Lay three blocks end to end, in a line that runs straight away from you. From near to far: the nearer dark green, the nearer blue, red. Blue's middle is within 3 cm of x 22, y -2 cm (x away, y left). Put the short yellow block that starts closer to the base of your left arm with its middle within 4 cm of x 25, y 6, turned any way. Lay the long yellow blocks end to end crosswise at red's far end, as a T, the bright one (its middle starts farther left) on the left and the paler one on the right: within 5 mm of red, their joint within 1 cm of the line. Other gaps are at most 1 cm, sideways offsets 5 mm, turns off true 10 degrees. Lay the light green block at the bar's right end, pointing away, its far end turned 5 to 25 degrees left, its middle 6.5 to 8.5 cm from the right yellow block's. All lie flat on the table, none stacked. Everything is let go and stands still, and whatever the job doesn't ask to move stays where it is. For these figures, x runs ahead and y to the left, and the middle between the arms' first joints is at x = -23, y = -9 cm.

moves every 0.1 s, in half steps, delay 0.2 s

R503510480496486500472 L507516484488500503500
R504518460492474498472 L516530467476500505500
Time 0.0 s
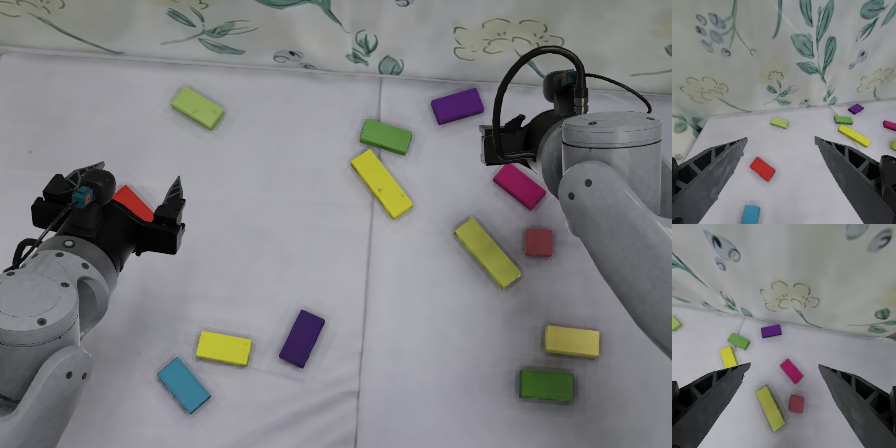C571 R553732356496584554600499508078e597681253 L450728342516558580598500480079e403711225

R516534433488462495484 L531544452462500506500
R515542417486450495500e546440459 L538556440452500507500e454462575
R525546408484448493500e544432463 L534568428447502515500e463464586
R533536416487448489500 L533576422441502518500e495480582
R525536418489448489500 L535578422441502516500e498472592
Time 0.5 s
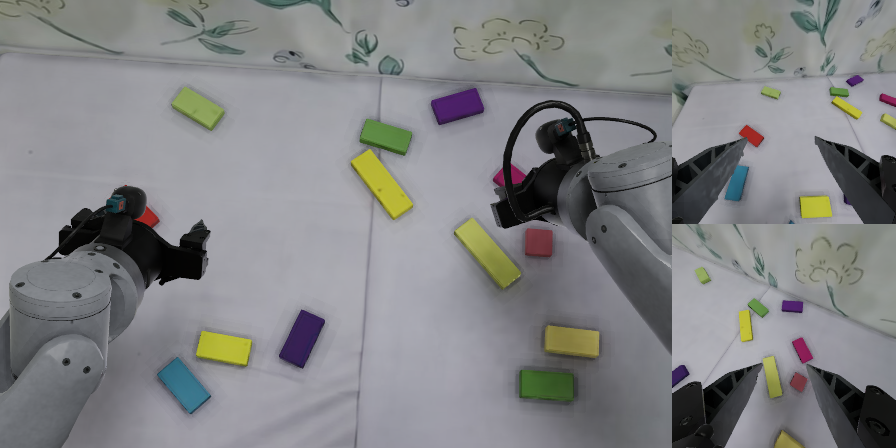C571 R553741339479590539588501547050e603674246 L457741328512582556598498482079e402709235

R519542415487448489500 L538574428445502513500
R517542413489448489500 L527568442453502515500
R517542415491446489500 L517566453459502514500e500440596
R515544413491446487500 L510556465469502512500
R515546415491448485500 L509544475478500507500
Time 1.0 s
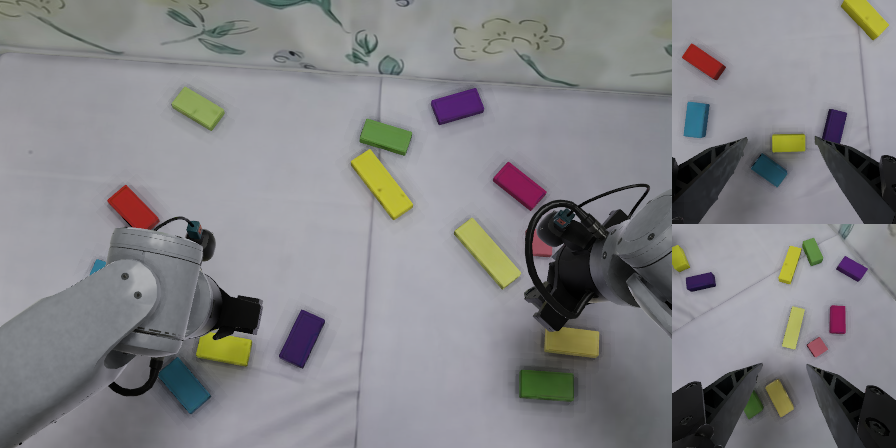C571 R557752316474595517554500584050e608665240 L466761308503599510598499481079e400699256

R511546419493450486500 L509524487488500503500
R509546423495452488500 L504506498e497474524
R507538442497464490500 Le490466527
R503532456498476494500 L494498504
R501518476498488498500
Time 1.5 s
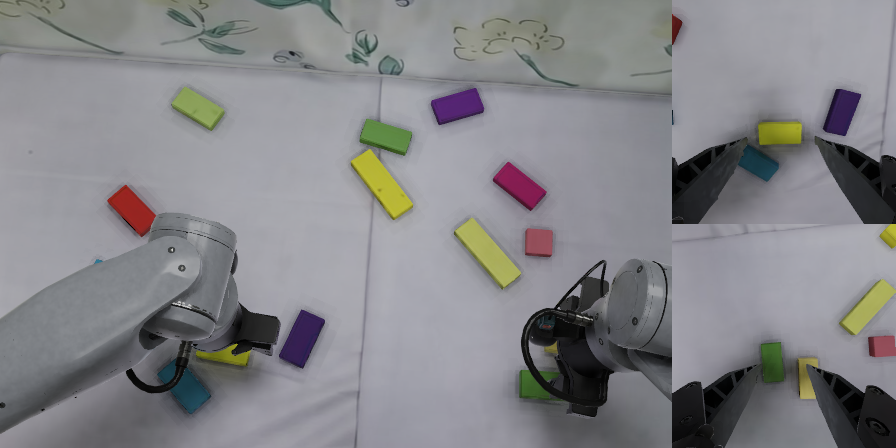C571 R560764298482598503514499599050e609664238 L468766305500600500598500481079e402695264

R501506488
hold
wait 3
L500516500
L502532500
L502536496
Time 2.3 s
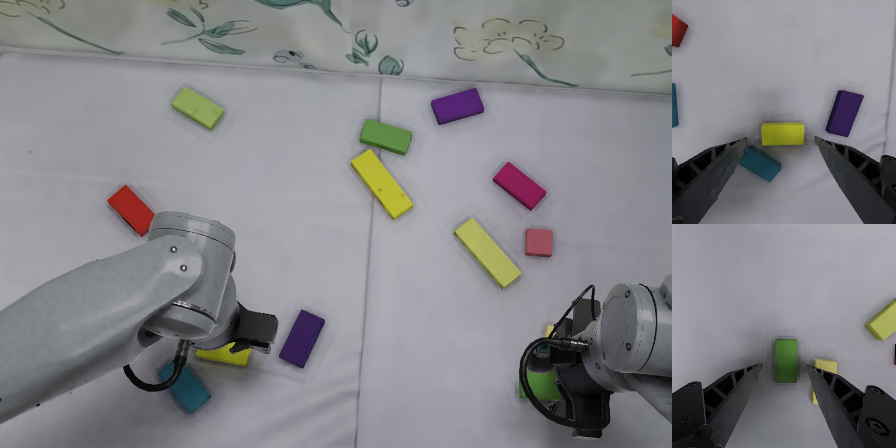C571 R561766295483598501509500600050e609664237 L468767306500600501598500481079e401693266

L504530494498498500500e501486516
L504522496e497476522
L494512504
L496504504
hold
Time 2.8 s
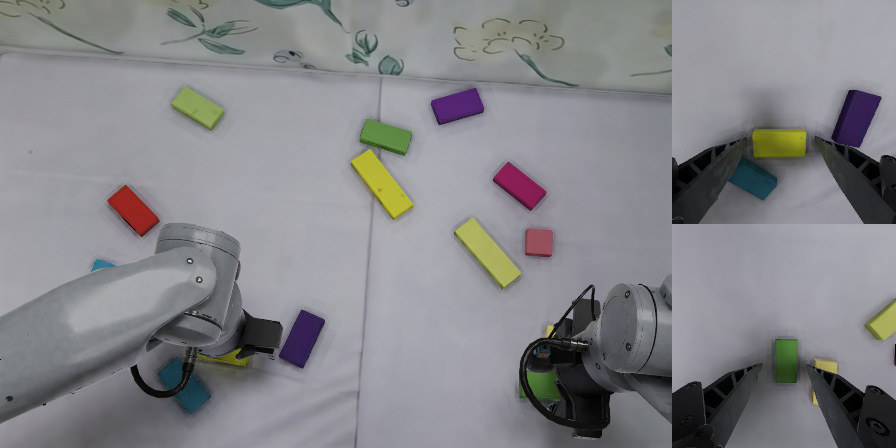C571 R561766295483598501508500600050e609664237 L468774305500600500598500482079e402692267

hold
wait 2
L500500500500500500460
L500500500500500500460
L500500500500500500460
L500500500500500500460
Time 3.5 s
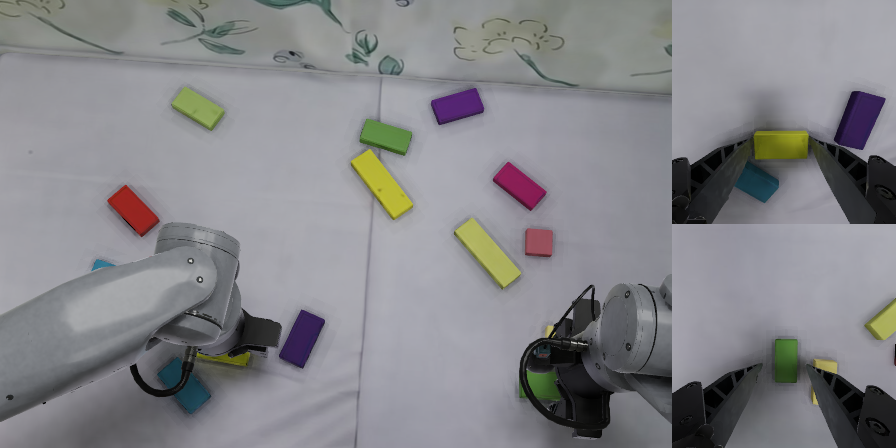C571 R561766295483598501508500600050e609664237 L468774305500600500598500482058e402692267

L500500500500500500460
L500500500500500500460
L499474512502506500490
L497448522502510500490
L494450564502518500490
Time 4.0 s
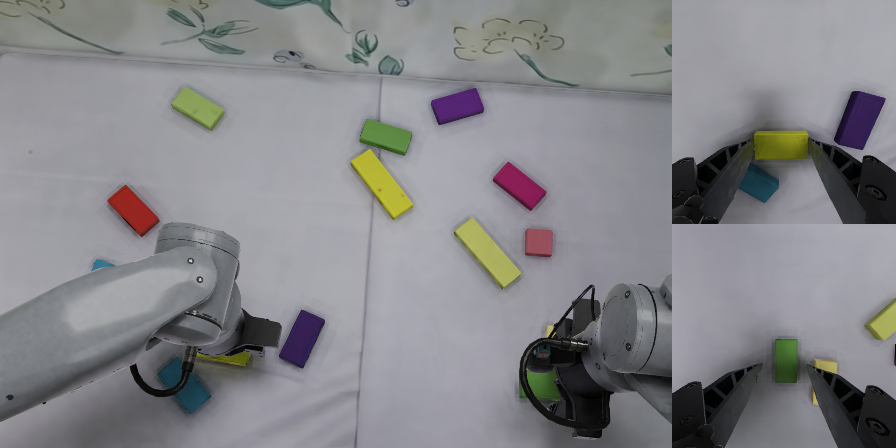C571 R561766295483598501508500600050e609664237 L468771306500600499598500480058e403689270

L490466597502524500490e521454553
L489480619502524500490e538454560
L484490627502526502490
L489510613502520502490
L478520603504518506490
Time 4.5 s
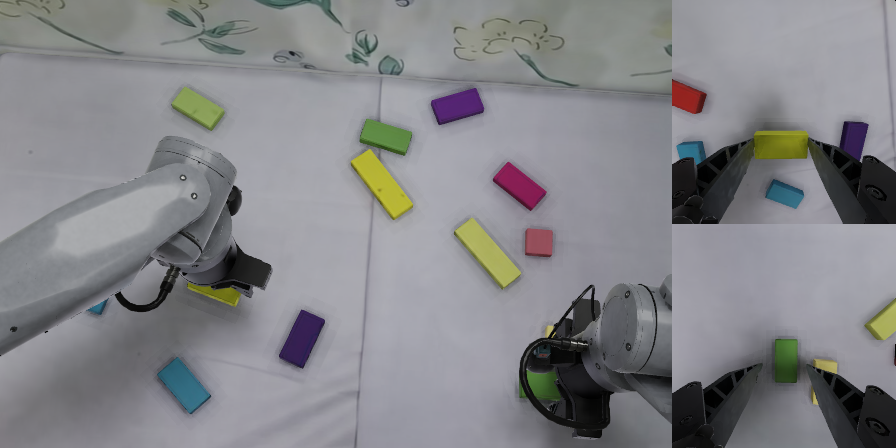C571 R561766295483598501508500600050e609664237 L467766327502600499592497460058e408681279

L480528565502512506490e565448544
L484530537502506506490e545482523
L495524514
L498518504
L502510500
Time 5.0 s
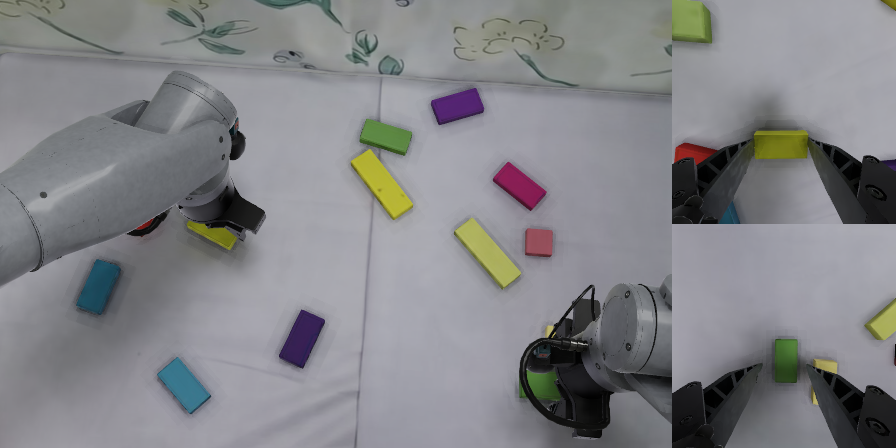C571 R561766295483598501508500600050e609664237 L464772343500600501588500452058e420668290

L502506496e508492506
Le508490506
hold
hold
hold
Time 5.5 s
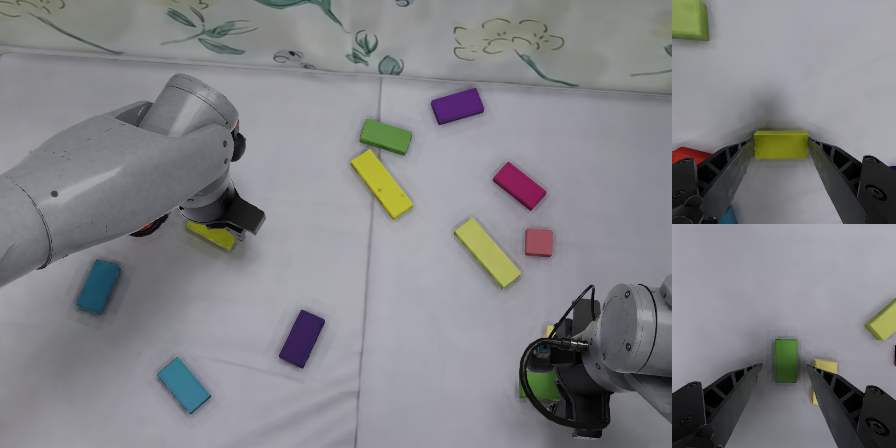C571 R561766295483598501508500600050e609664237 L463773342499600501588501452058e422668291

hold
hold
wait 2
L500498500500500500520
L500498500500500500520
L498472492500490500516
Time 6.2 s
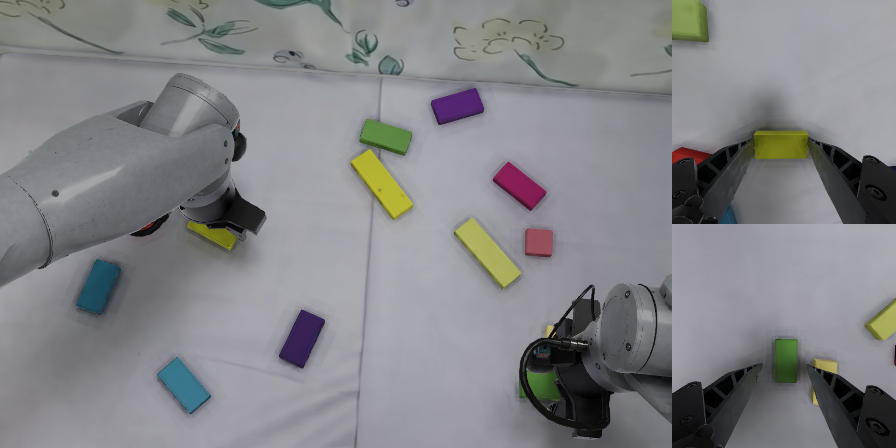C571 R561766295483598501508500600050e609664237 L464773342500600500588500452060e421666291

L495448484502480500500e472446500
L492450466508464498500e449442489
L479468443508450502500
L479488415506444500500
L483496411508444500500
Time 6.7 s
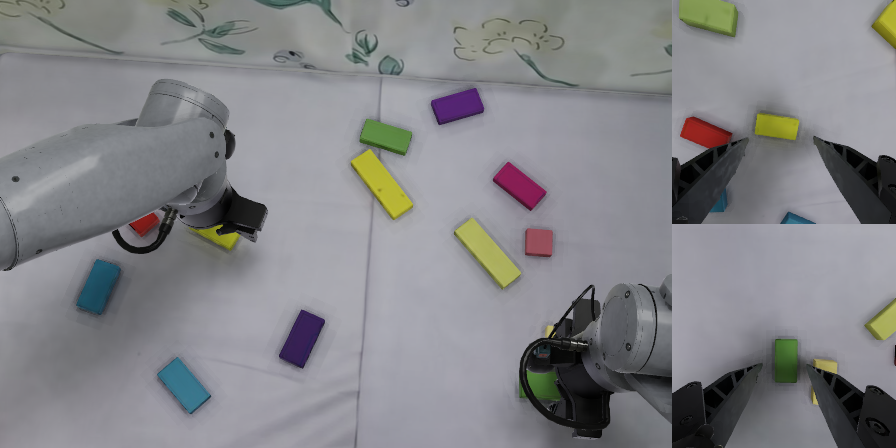C571 R561766295483598501508500600050e609664237 L463765333500600505599501483076e412659288

L482500407506444500500
L484502407504444500500
L486502405504444500500e451530457
L486500407506444502500e455538459
L489504411504448502500
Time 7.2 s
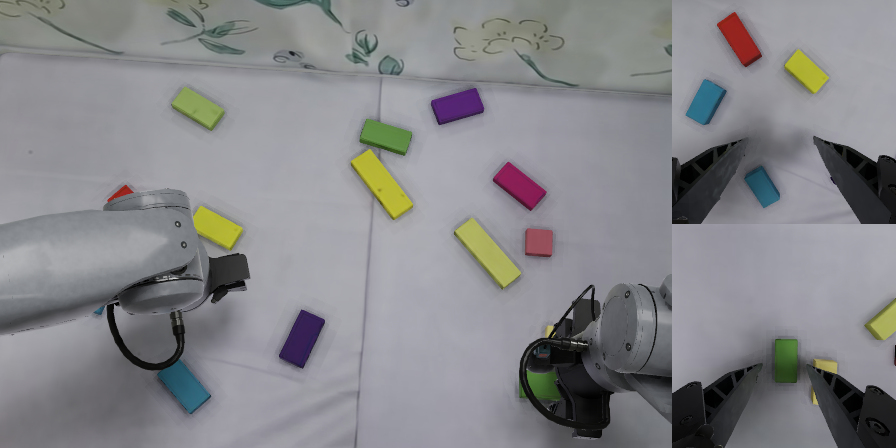C571 R561766295483598501508500600050e609664237 L459764311494599513593501537076e399660280

L491506416504452502500
L492510436502464502500
L493514452500476502500
L495510476500488502500
L497506488
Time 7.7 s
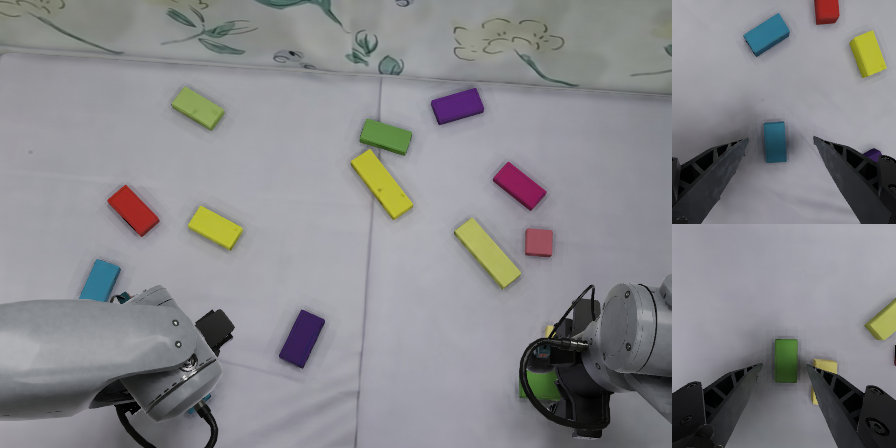C571 R561766295483598501508500600050e609664237 L457766296488598513575500567076e394666275

L498502496e496508492
L498502496e496508492
hold
hold
hold
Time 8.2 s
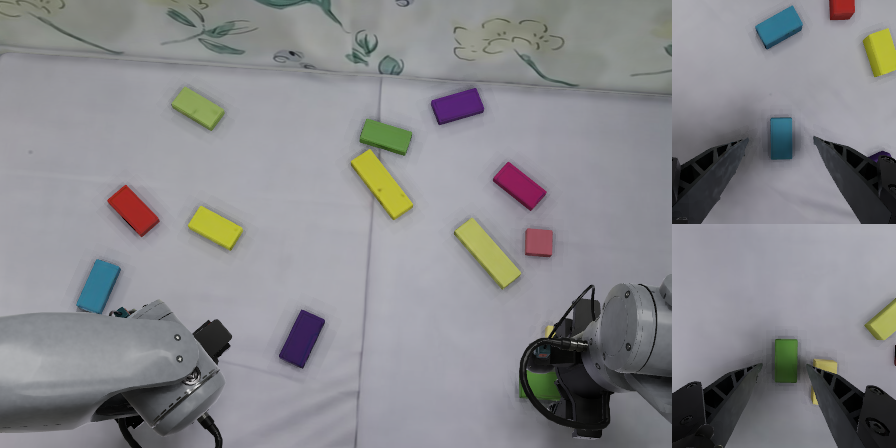C571 R561766295483598501508500600050e609664237 L457766295488598513574500567076e394668274

L498506500500500500474
L500512500500500500474
L500516500500500500485
L502516500
L502524498
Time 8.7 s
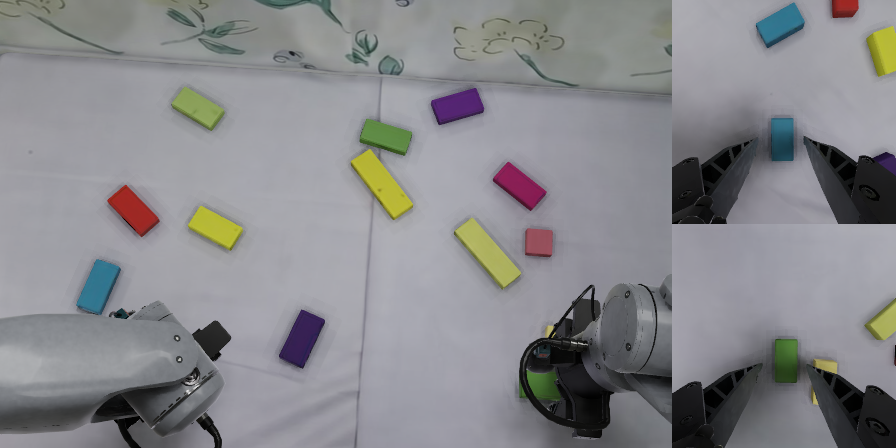C571 R561766295483598501508500600050e609664237 L456768295488598513574500567051e395669274

L502530498
L500526498
L500518498
L500510498
L500504498
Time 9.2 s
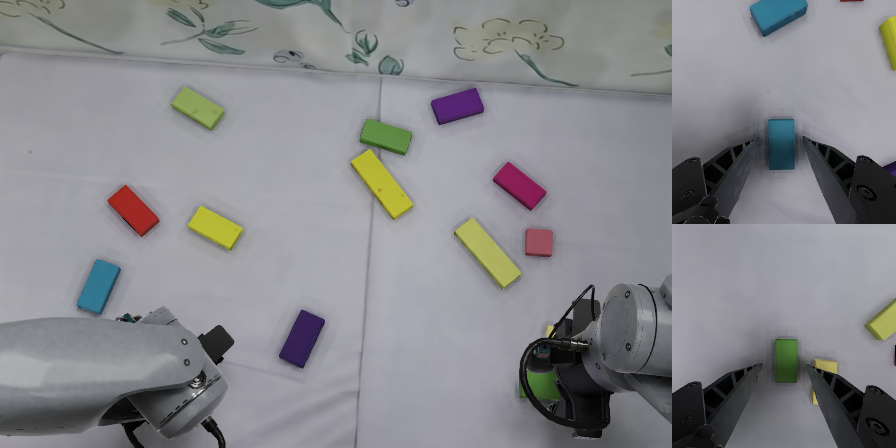C571 R561766295483598501508500600050e609664237 L457773295488598513574500567051e396671274

hold
hold
L500502500500500500460
L500502500500500500460
L500500500500500500464
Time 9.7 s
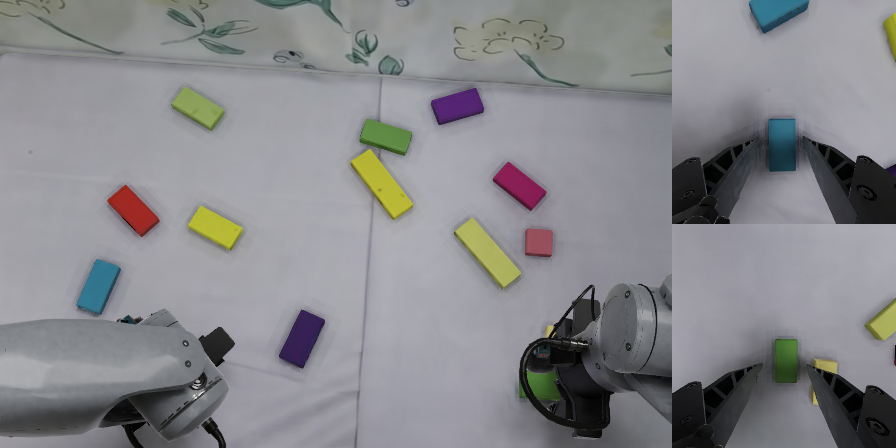C571 R561766295483598501508500600050e609664237 L457774295488598513574500567037e396671274

L500500500500500500472
L500500500500500500472
L500500500500500500472
L504474508500508500490
L511448515500518500490
L529450546502534498490
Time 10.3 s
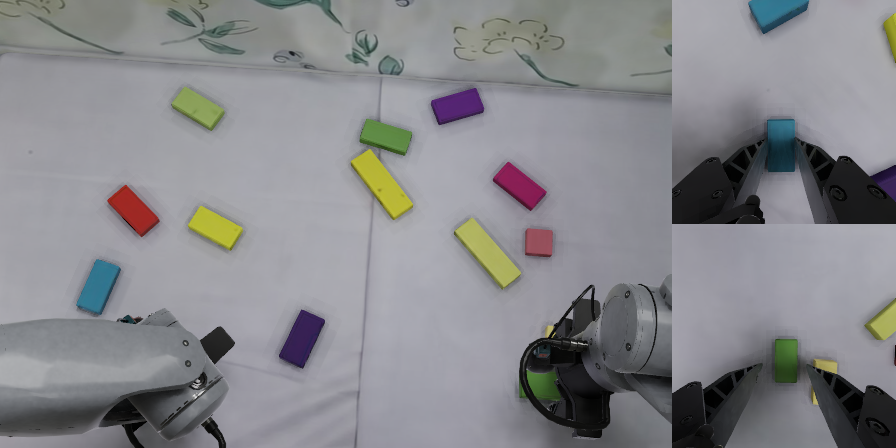C571 R561766295483598501508500600050e609664237 L457772294488599512576501565029e397670276

L544464571502546498490
L551480587502548500490
L556490591502548500490
L560494593504548500490e550506533
L560494593504548500490e552510531
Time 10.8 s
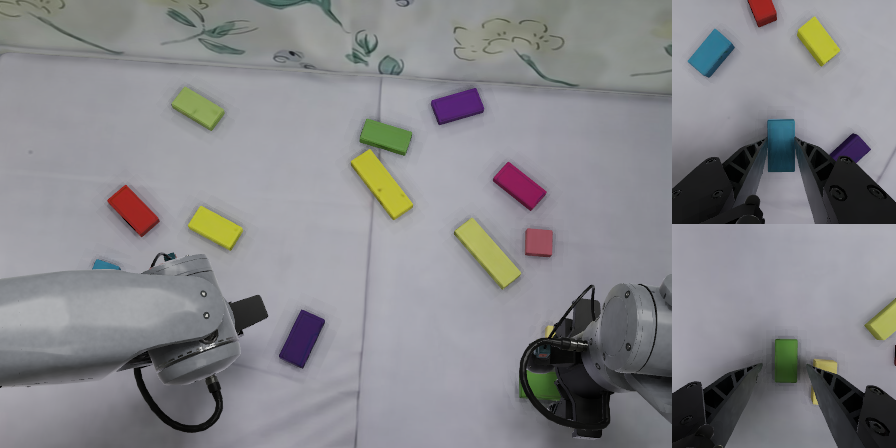C571 R561766295483598501508500600050e609664237 L469765313495599516597501525029e404666282

L553514575500542498490
L544528565500536500490
L526534540500522502490
L513534519500510500490
L504528504
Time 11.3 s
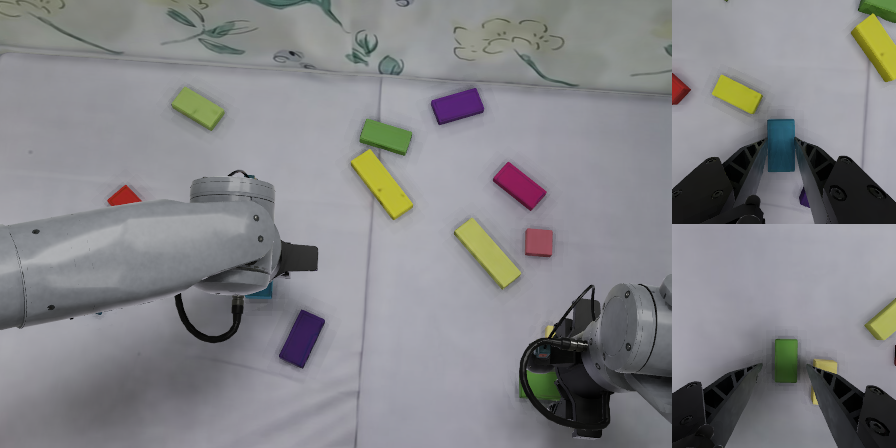C571 R561766295483598501508500600050e609664237 L480770329501598517600500494029e415668288

L500520500
L500510498
L500504498
hold
hold
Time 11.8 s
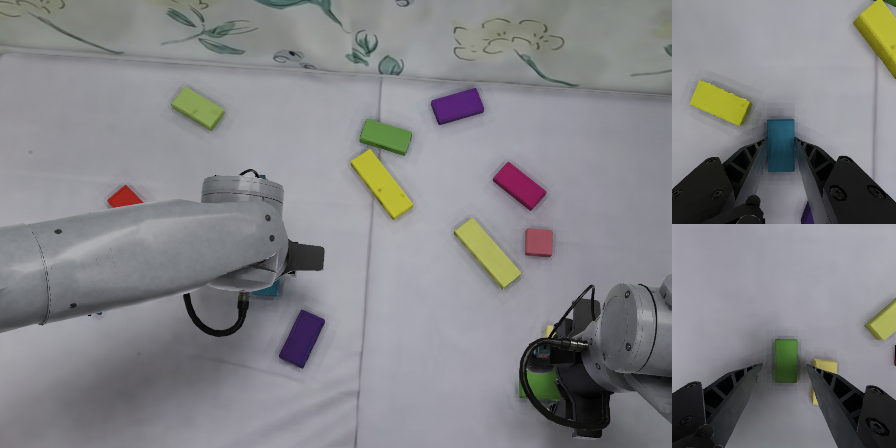C571 R561766295483598501508500600050e609664237 L480773329501599517600500493029e417670289

L500500500500500500522
L500498500500500500522
L490472505502490500518
L481446509504478500500
L442450534510458499500
L409468550512444501500
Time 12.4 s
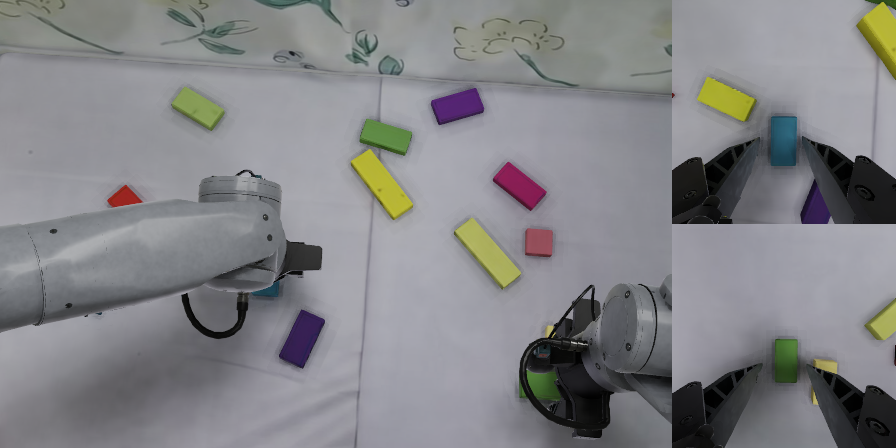C571 R561766295483598501508500600050e609664237 L478768329500598518600500500050e414669288

L381486555508438504500
L379492557510438503500e458516470
L381498555510440505500e466522474
L390506545506444504500
L416508535504456502500
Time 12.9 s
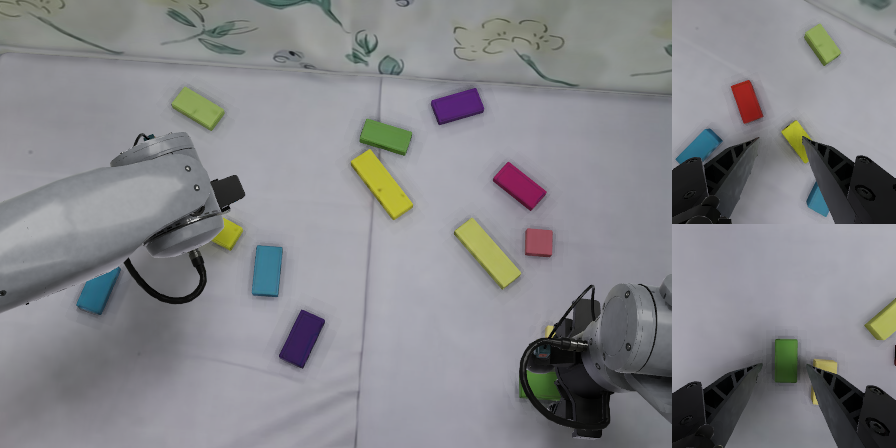C571 R561766295483598501508500600050e609664237 L451764343485596524586500551050e406668283

L437512526502468504500
L471508512500484502500
L494502502
hold
hold
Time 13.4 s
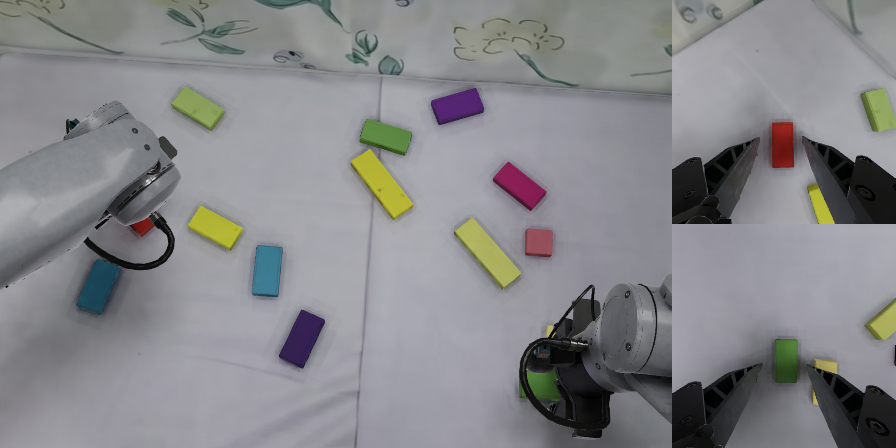C571 R561766295483598501508500600050e609664237 L437766349478595522572501570050e404671281

hold
L504516498
L504532498
L502534498
L500528498
L500520498
L500514498500498500500
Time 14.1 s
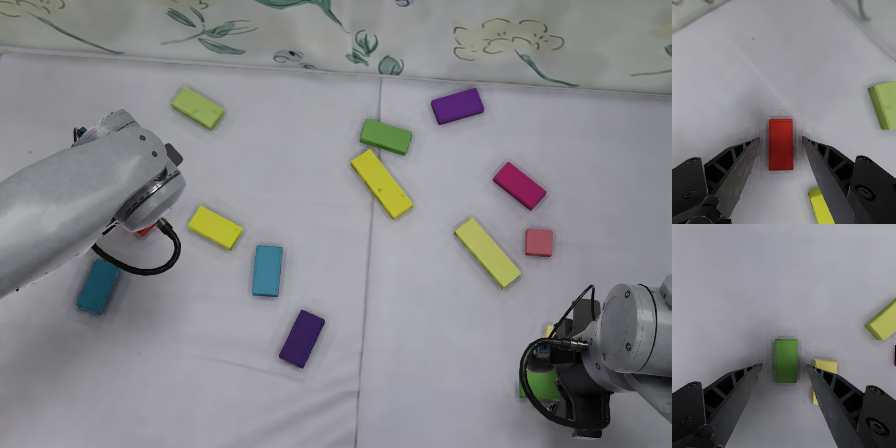C571 R561766295483598501508500600050e609664237 L439772348479595522571500570050e406673282

L498508500
hold
hold
hold
hold
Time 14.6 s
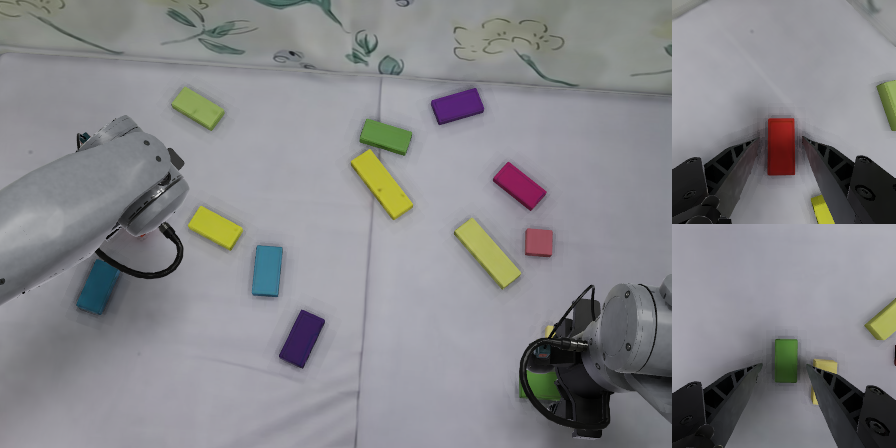C571 R561766295483598501508500600050e609664237 L438774348478595521571500571050e407674282

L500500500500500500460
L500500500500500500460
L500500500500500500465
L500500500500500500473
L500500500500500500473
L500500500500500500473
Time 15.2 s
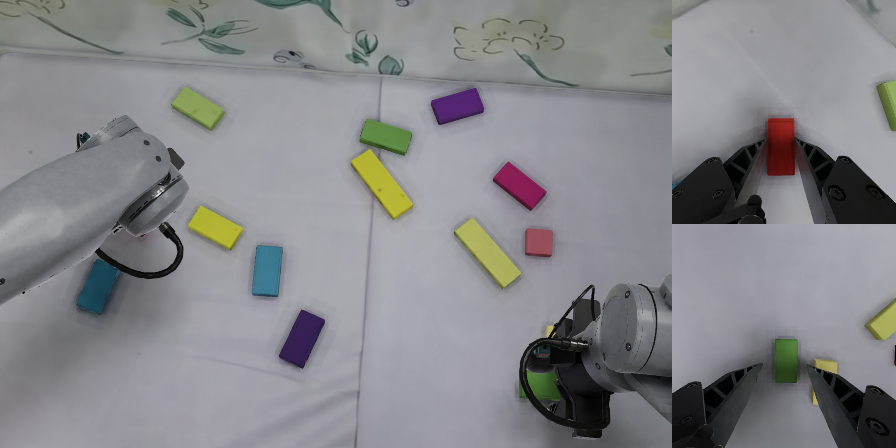C571 R561766295483598501508500600050e609664237 L438774348478595521571500571029e406673282

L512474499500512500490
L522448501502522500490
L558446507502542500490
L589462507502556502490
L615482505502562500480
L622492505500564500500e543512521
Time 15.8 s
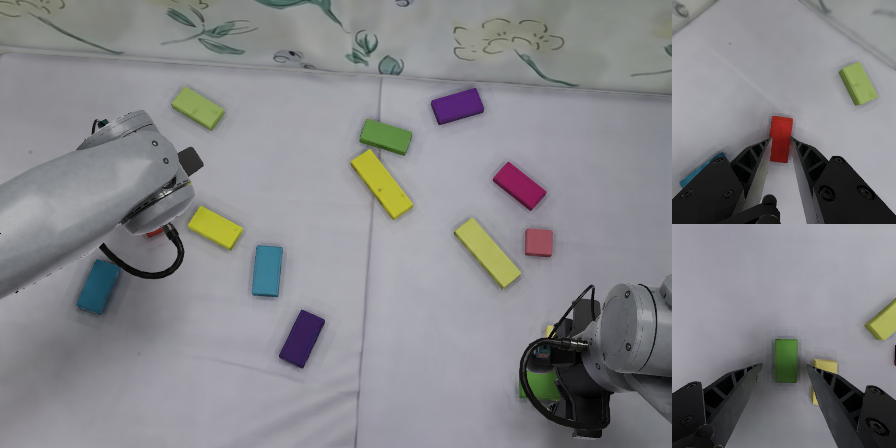C571 R561766295483598501508500600050e609664237 L450765348485595527588500548002e407671283

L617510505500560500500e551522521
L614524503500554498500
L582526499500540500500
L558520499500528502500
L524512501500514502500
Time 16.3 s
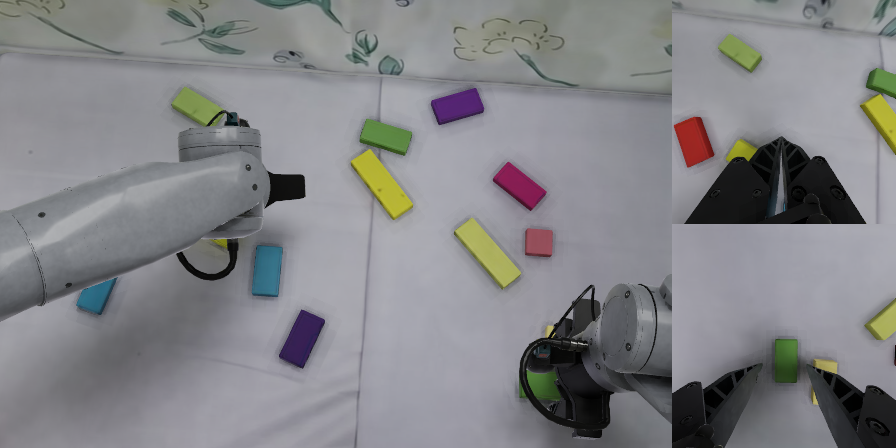C571 R561766295483598501508500600050e609664237 L479768349501595531600499499000e418673288

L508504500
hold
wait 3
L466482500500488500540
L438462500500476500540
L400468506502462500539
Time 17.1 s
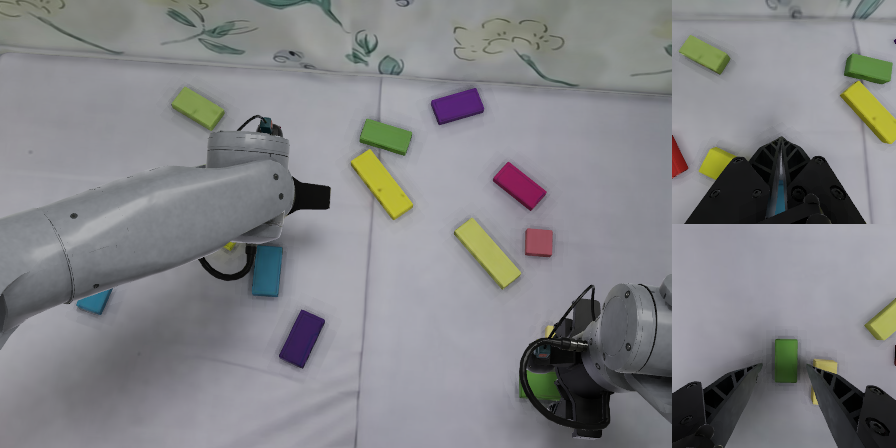C571 R561766295483598501508500600050e609664237 L480769348501595530600500495011e419673288

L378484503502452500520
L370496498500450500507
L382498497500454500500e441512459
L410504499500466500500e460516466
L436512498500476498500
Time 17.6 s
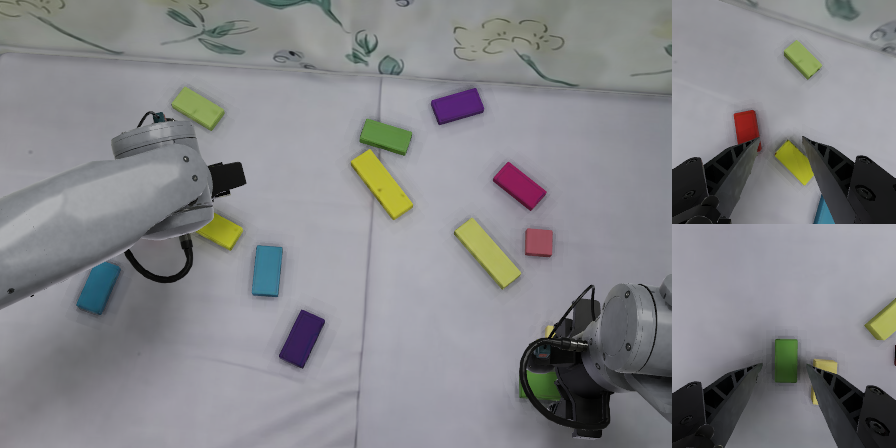C571 R561766295483598501508500600050e609664237 L449765349488595529593501537050e405671282

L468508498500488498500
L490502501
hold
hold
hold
